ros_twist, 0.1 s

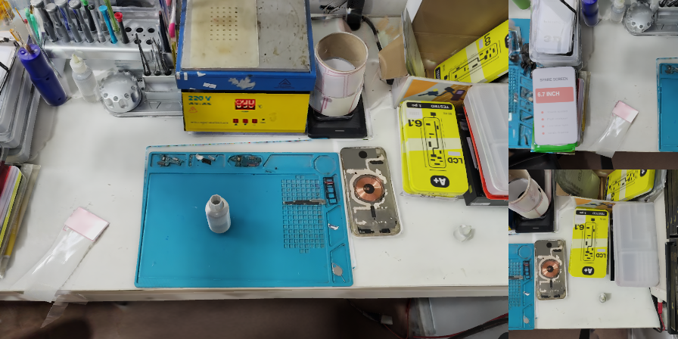R 287 -323 414, 48 0 -88, 0 -100 0, 98. L 273 333 405, 45 2 -89, 3 -100 -1, 98. Camera -2 -3 697, 45 -2 -89, -1 -100 2

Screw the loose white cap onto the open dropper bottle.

right_twist: {linear: {x: -0.027, y: -0.024, z: -0.187}, angular: {x: -0.48, y: 0.18, z: 0.73}}
right_gripper: {position: 0.089}
left_twist: {linear: {x: -0.024, y: -0.127, z: -0.110}, angular: {x: 0.43, y: -0.22, z: -0.25}}
left_gripper: {position: 0.098}
